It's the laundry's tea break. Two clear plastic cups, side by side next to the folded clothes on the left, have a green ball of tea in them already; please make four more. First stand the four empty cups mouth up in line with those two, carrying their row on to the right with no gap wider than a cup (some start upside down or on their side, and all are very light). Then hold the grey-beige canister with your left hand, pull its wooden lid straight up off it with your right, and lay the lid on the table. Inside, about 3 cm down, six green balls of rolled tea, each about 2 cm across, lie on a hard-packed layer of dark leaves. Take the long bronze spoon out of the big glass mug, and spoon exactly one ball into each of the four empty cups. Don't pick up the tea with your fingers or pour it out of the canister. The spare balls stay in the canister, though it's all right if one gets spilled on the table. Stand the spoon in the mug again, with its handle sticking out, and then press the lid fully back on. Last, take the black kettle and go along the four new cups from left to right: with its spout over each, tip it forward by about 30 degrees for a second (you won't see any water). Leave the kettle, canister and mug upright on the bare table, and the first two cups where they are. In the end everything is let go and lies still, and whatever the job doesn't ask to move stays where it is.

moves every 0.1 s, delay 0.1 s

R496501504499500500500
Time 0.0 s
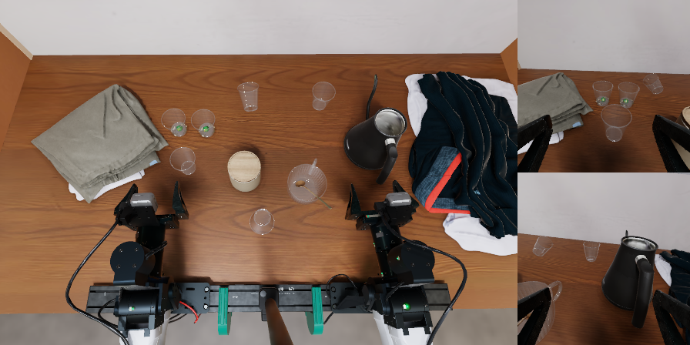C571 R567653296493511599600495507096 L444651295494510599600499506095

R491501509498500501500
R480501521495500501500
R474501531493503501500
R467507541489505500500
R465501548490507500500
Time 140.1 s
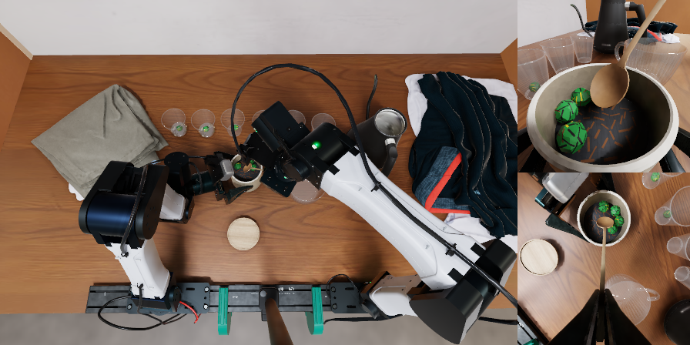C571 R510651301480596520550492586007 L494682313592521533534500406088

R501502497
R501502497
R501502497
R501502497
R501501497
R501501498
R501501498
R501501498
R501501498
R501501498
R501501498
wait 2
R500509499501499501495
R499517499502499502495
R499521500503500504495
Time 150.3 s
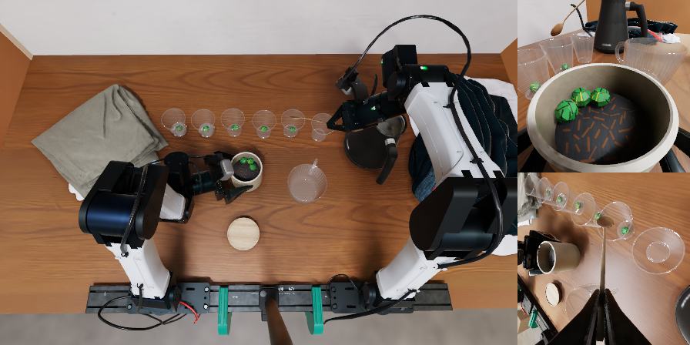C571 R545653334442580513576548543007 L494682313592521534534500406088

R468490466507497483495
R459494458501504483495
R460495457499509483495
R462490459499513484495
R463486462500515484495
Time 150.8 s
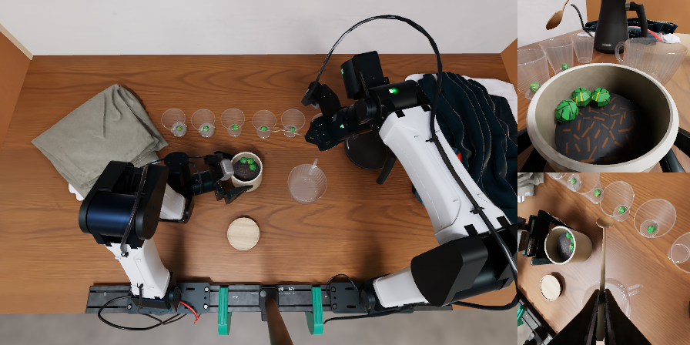C571 R528647320455588517579530553007 L494682313592521534534500406088

R464492462499516483495
R463496465499517482495
R463492469501517483495
R464491471502517483495
R471499477504516485495
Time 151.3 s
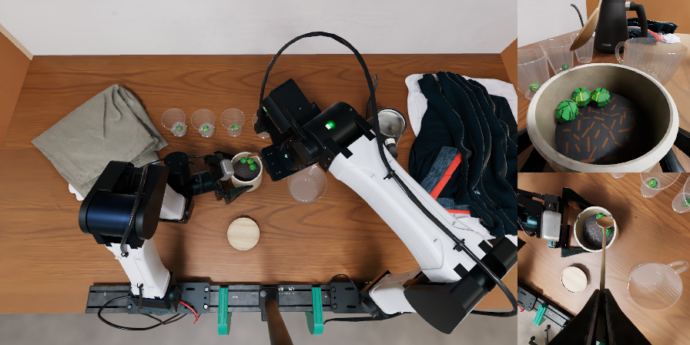C571 R508643301476596514588516545007 L494682313592521534534500406088

R476504483506515489495
R488512490507512492495
R496517494508509495495
R502522498508506496495
R507524497506504496495
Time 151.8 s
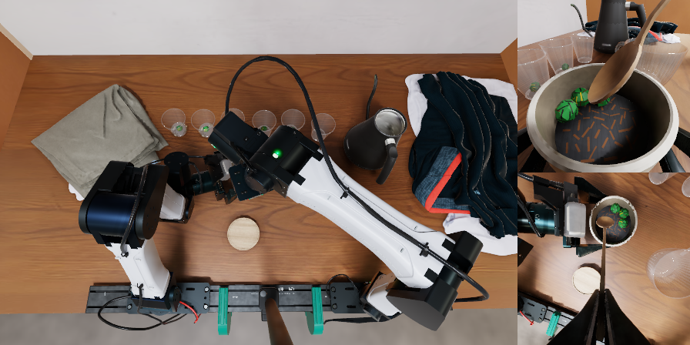C571 R498647294486597519593506535007 L494682313592521534534500406088

R507511498506503498495
R506501498506502499495
R505496498506501499495
R505496498505501499495
R505498498505501498495
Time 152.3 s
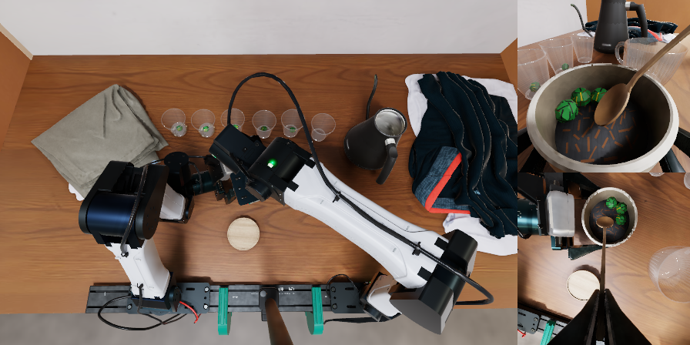C571 R499652294488597521594505533007 L494682313592521534534500406088

R505498498505501498495
R505498498505500498495
R504498498505500498495
R504498498504500498495
R504498498504500498495
R504498498504500498495
R504498498505500499495
R504498498504500498495
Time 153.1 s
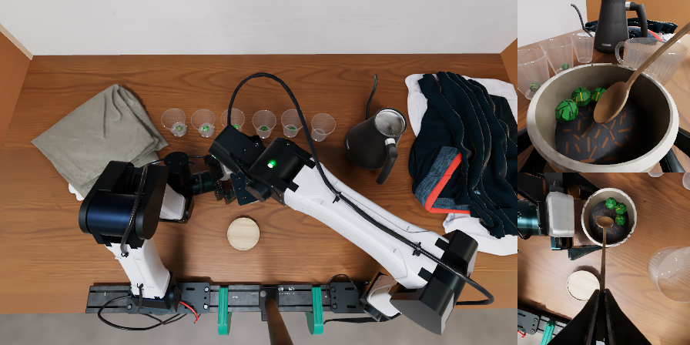C571 R499652294489597521594504533007 L494682313592521534534500406088

R504498499504500499495
R504498500503501499495
R504498499503501499495
R503498499503500499495
R503498499503500499495
R504498499503500499495
R504498499503500499495
R503498499503500499495
R504498499503500499495
R504498499503500499495
R504498499503500499495
R503498499503500499495
R503498499503500499495
R503498499
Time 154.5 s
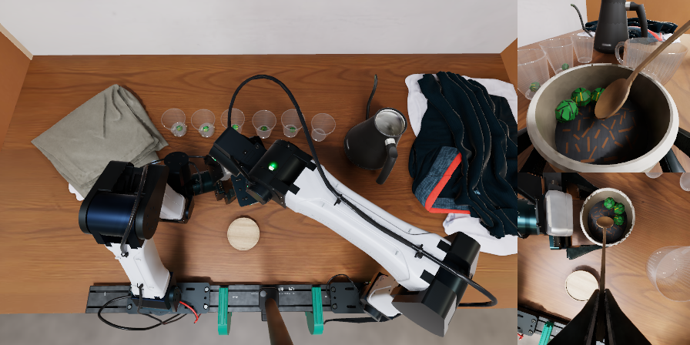C571 R500652294489597522594503533007 L494682313592521534534500406088

R502499499
R502500499
R502500499
R502500499
hold
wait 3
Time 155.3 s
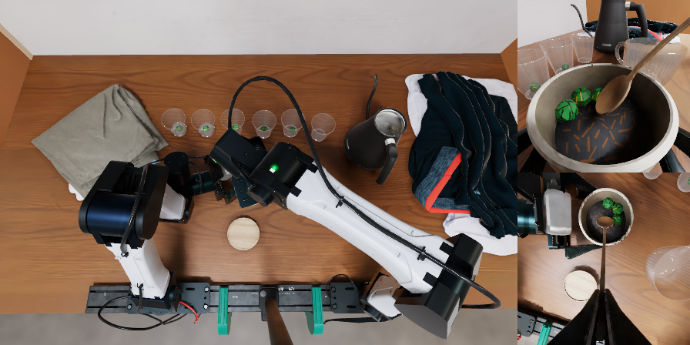C571 R500651293489597524594502533007 L494682313592521534534500406088

hold
hold
hold
hold
R501508500502499500495
R502516500504497501495
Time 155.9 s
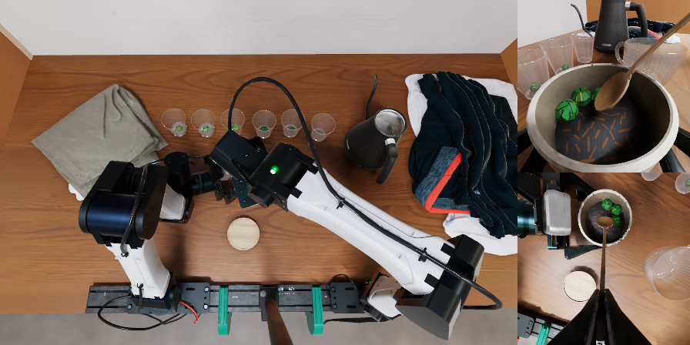C571 R500652294489596525594502533007 L494682313592521534534500406088

R504521499504497500495
R505522498504497499495
R503516500504497499495
R503510501504498499495
R503509502505498499495
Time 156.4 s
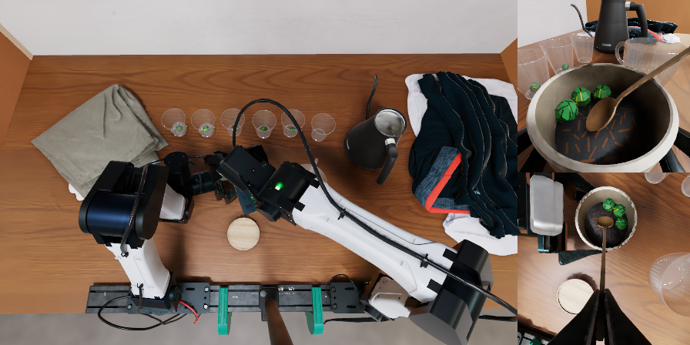C571 R500658294486594531594503535007 L494682313592521534534500406088

R503510502506498499495
R503511504507498499495
R503511506508499498495
R503510508508499498495
R504509509507499497495
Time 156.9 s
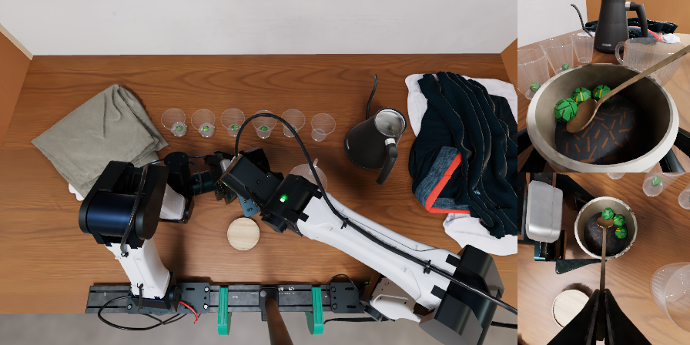C571 R500661295482589541593502536007 L494682313592521534534500406088

R505508507506500497495
R505508504506500497495
R505507503506500498495
R505506503505500498495
R505506503505500498495
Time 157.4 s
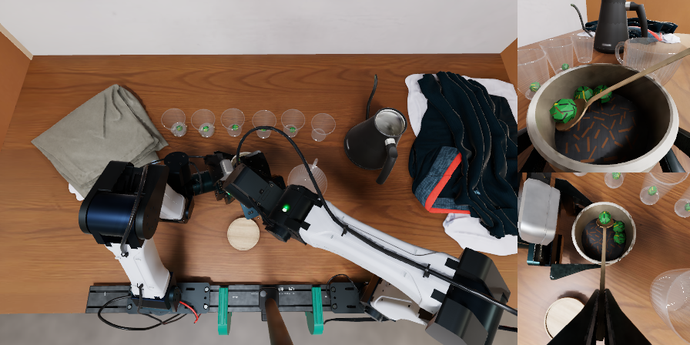C571 R500663296481586548593501536007 L494682313592521534534500406088

R505507503506500498495
R505507501509500498495
R505506499511500499495
R504506498513500499495
R504504497514500500495
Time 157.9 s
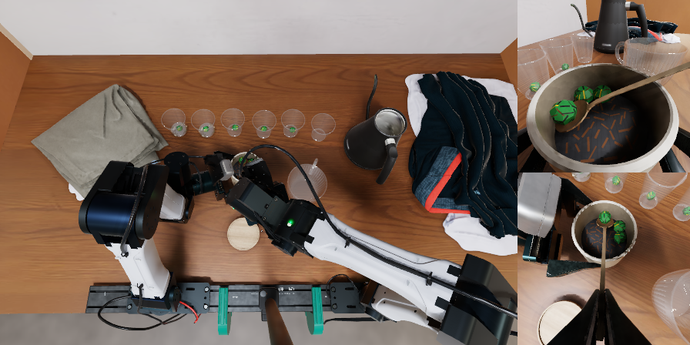C571 R500666294478580555593499537007 L494682313592521534534500406088

R505503497514500500495
R506502497514500500495
R506501495511501499495
R506501493509502499495
R506501492508502499495
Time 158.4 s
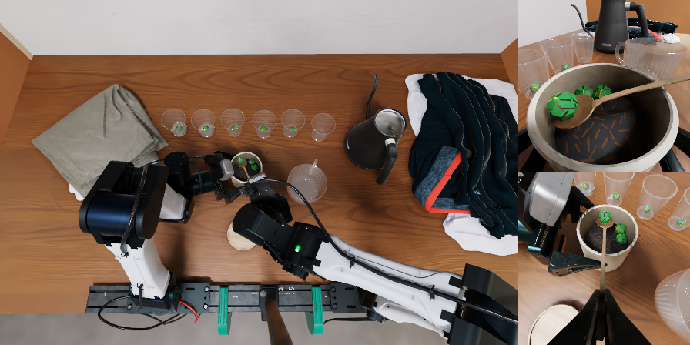C571 R501668291474569567592497539007 L494682313592521534534500406088

R506501492507502500495
R506497494508502500495
R505493495509502501495
R502481499508502501495
R500471502507503501495
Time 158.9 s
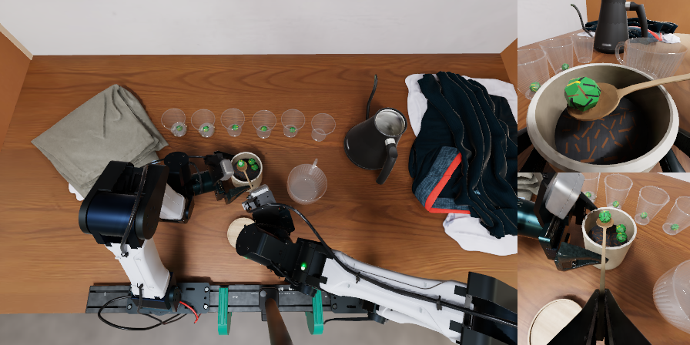C571 R501666287472561574592495539007 L494682313592521534534500406088

R504468508505502501495
R505463513504501502495
R520477520502501500495
R535494526500500498495
R543506527498499496495
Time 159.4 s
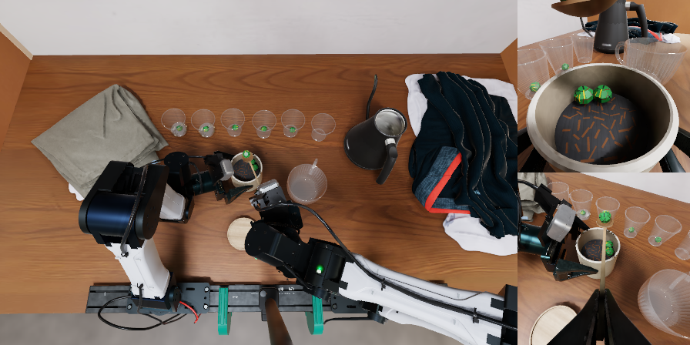C571 R507657290473556578593496536007 L494682313592521534534500406088

R544513525497496494495
R540511524496494495495
R538510524496493496495
R537510523496492496495
R535510522496491497495
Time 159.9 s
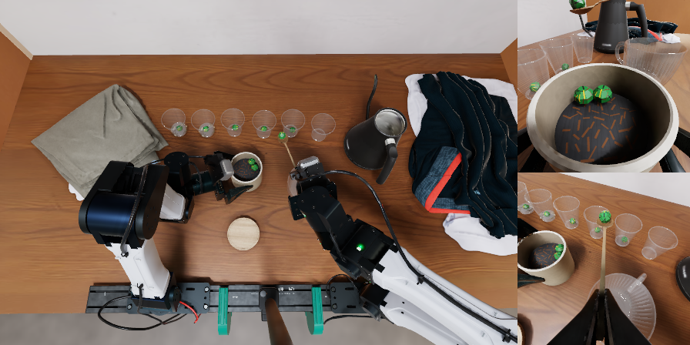C571 R528658303478558579595495531007 L494682313592521534534500406088

R535512522496491497495
R534513522495490497495
R532507524497490498495
R531502527498490499495
R527500525499490500495
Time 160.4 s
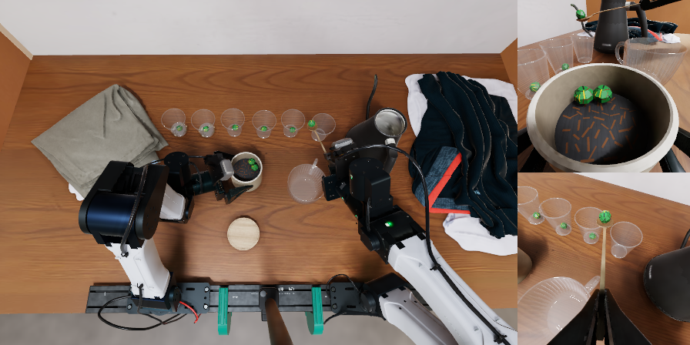C571 R547661313481561577595493530007 L494682313592521534534500406088

R524498524499491500495
R515496520500491500495
R510496517501492501495
R503494512502493501495
R500492510502495501495
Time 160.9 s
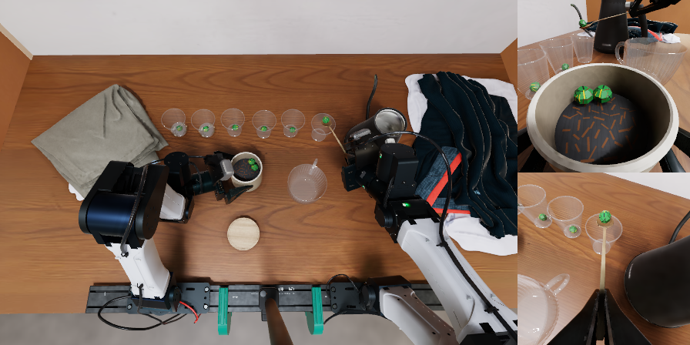C571 R558665319479564573594493533007 L494682313592521534534500406088

R498491509502495501495
R499491510502497501495
R499491510502497501495
R500491510502498502495
R500491510502498502495
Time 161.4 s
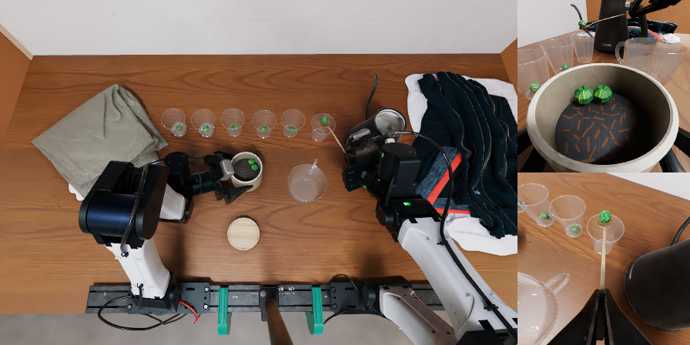C571 R557665319477564573593493536007 L494682313592521534534500406088

R500491509
R500492509
R500492509
R500492509
R500492509
R500492509
R500493507
R499495504
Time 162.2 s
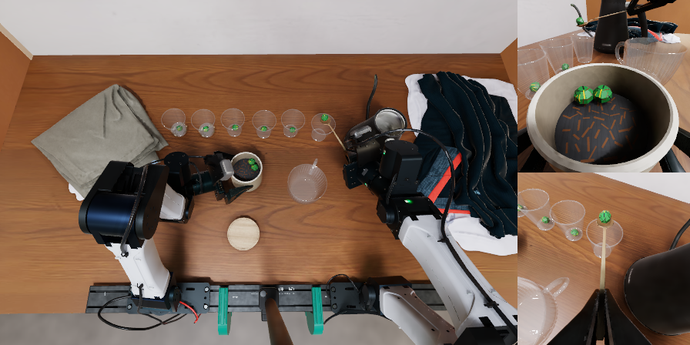C571 R557663321476563574593494536007 L494682313592521534534500406088

R500498502
hold
hold
hold
R500499502
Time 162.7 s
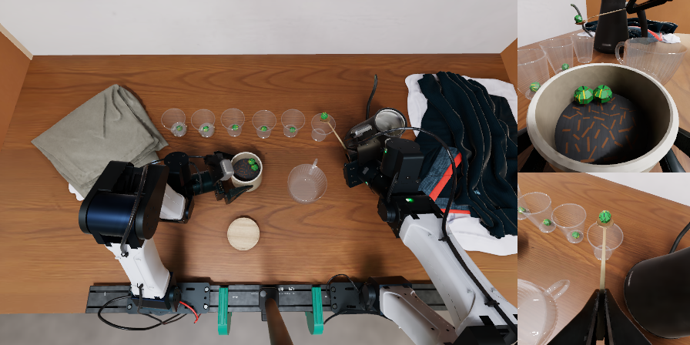C571 R557663321474563574593494537007 L494682313592521534534500406088

hold
hold
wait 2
R499501500496500498495
R498502500492501496495
R498502501485501493495
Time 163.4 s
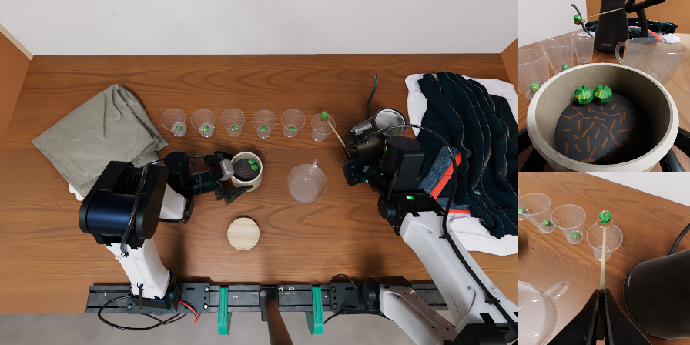C571 R557662322475564572593495537007 L494682313592521534534500406088

R499501503481502491495
R498498506485498484495
R499496508489495479495
R501498505493492474495
R503500505495490471495
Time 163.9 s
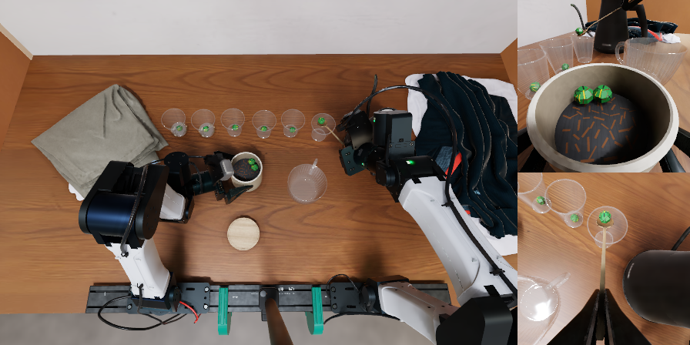C571 R556661324484582555591490541007 L494682313592521534534500406088

R506506499499487469495
R508511495501485467495
R510506494503483466495
R510502493505483465495
R510503492504483466495
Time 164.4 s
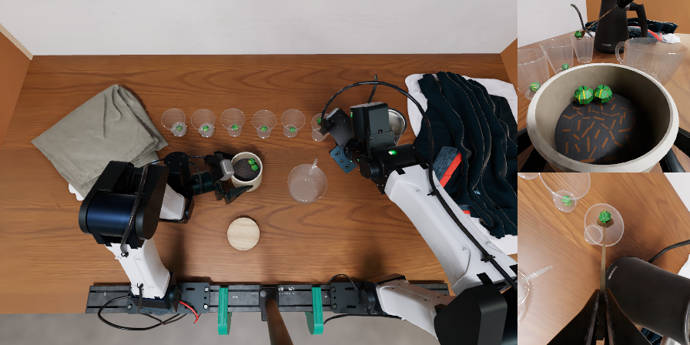C571 R555661326502582557572459556007 L494682313592521534534500406088

R510502491503484467495
R510502491502488473495
R509503490501491478495
R507497492501495486495
R505491494501498491495
